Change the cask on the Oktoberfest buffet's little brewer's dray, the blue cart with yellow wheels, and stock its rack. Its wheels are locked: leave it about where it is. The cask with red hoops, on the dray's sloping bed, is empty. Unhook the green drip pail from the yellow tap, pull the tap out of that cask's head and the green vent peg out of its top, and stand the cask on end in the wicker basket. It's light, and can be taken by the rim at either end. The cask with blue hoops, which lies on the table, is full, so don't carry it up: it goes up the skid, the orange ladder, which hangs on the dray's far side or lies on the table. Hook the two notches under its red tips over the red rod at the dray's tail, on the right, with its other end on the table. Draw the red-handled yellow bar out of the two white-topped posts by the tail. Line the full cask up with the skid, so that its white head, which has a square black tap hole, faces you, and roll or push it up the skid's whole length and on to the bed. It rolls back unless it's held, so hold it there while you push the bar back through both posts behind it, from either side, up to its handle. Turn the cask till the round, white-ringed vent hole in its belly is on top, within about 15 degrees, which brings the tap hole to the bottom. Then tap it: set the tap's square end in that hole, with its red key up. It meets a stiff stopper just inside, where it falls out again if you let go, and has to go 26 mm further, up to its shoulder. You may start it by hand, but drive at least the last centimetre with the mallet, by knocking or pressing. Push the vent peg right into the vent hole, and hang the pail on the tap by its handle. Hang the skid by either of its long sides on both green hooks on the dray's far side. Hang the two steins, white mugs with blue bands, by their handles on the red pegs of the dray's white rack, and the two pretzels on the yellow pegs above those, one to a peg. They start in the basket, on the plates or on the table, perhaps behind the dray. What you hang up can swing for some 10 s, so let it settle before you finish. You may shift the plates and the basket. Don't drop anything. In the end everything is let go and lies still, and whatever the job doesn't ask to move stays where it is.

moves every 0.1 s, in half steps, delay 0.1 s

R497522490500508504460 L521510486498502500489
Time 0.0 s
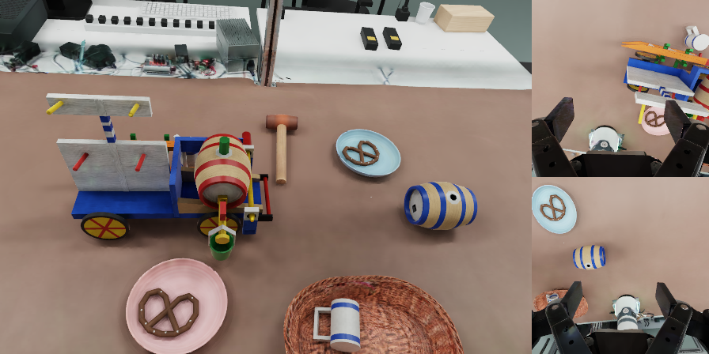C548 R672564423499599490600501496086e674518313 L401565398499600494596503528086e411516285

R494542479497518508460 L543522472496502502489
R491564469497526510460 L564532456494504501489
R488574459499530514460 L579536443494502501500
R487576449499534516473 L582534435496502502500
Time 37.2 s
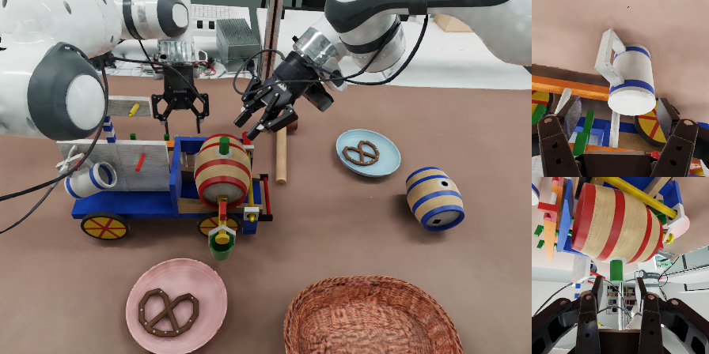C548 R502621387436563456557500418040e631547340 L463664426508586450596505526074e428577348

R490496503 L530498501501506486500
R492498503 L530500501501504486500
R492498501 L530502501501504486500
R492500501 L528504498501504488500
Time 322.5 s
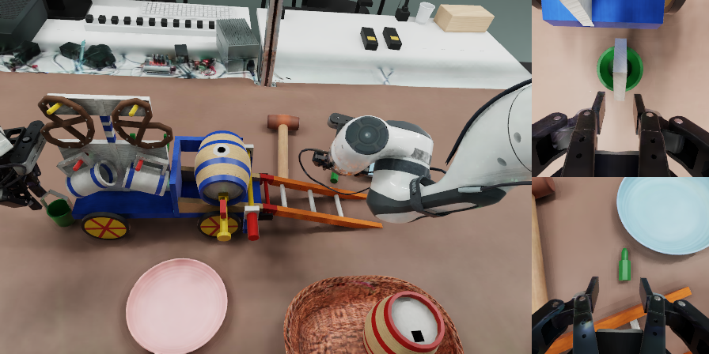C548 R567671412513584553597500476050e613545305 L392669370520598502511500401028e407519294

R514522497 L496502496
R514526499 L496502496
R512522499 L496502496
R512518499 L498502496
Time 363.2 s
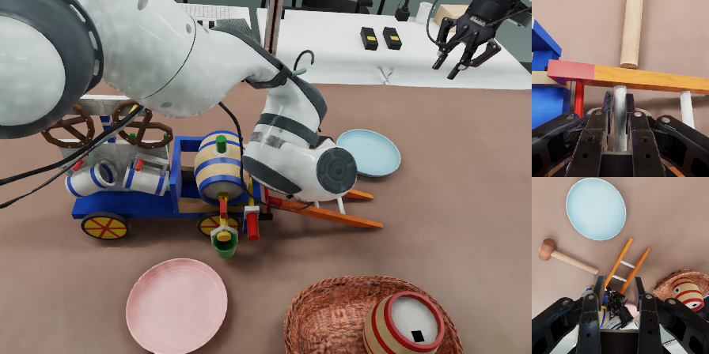C548 R613601427472594483557502418036e664522324 L531665391491581558600506507012e448541318

L500494504495500510490
L500498504495500508490
L498500504495500508490
L498502504495500508490
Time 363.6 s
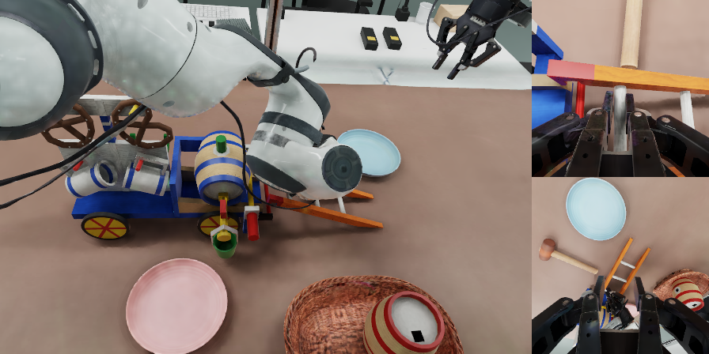C548 R613601427472594483557502418036e664522324 L531664391490581558599507507012e448541318

L498502504495500508490
L498502502495500508490
L500502502495500508490
L500502502495500508490
L500502504495500508490
L500502504495500506490
L498502504495500506490
L498502504495500506490
L498502504495500506490
L498502504495500506490
L498502504495500506490
L500502504495500506490
L502502504
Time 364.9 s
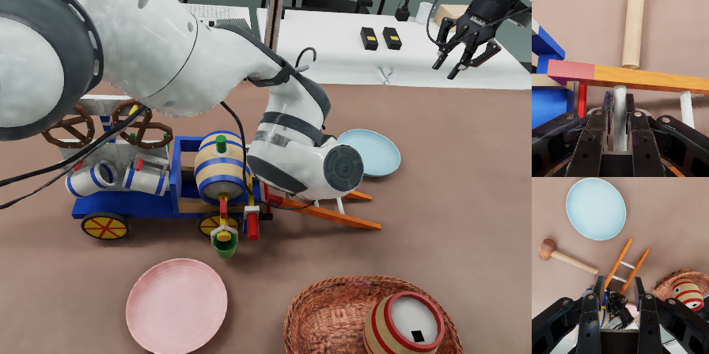C548 R613601427472594483557502418036e664522324 L530664391488581557599509507012e448541318

L504502502
L504506500
L504506500
L504506500
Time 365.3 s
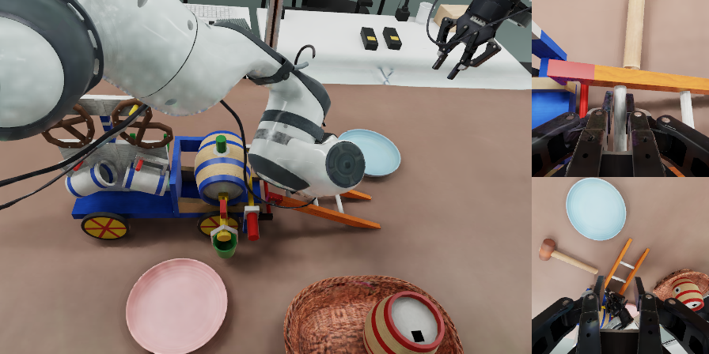C548 R613601427472594483557502418036e664522324 L530663392488581557599510507012e448541318

L504506500
L504506500
L504506500
L510482501
L516458501
L517428508498498500490
L515406511496498498490
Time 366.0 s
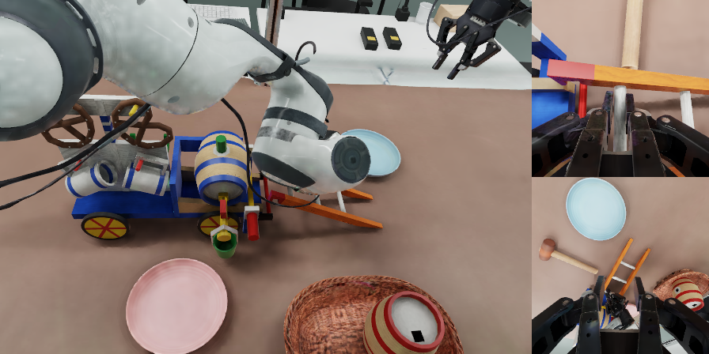C548 R613601427472594483557502418036e664522324 L533658391487583555599510507012e447539317

L485394539486496495490
L456390562477492492490
L433408576473490492490
L424428582473490490490
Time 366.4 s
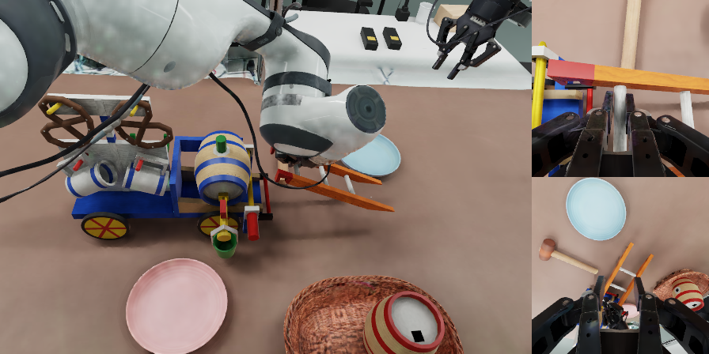C548 R613601427472594483557502418036e664522324 L531645397488588546599509509012e443536316

L427448572475490490490
L452470546481492492490
L450476538481492492490
L445478535479490492490
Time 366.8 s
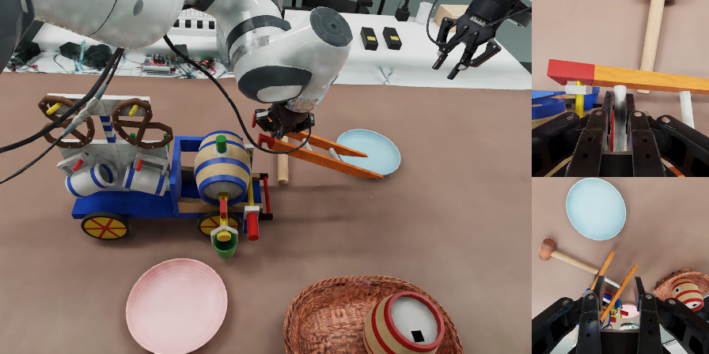C548 R613601427472594483557502418036e664522324 L520638407490594534599506513012e436534318

L434476542475490490490
L442478539481492492490
L434482540483492490490
L429490536481490490490
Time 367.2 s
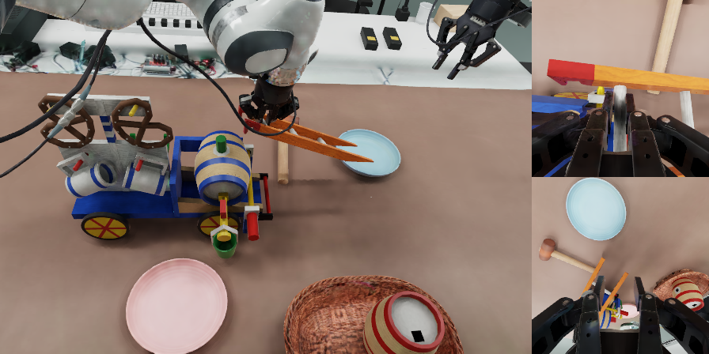C548 R613601427472594483557502418036e664522324 L511635412493597522599503517012e431534320

L420492537477488488490
L433494532483490490490
L429496534483492490490
L427500530483492490490
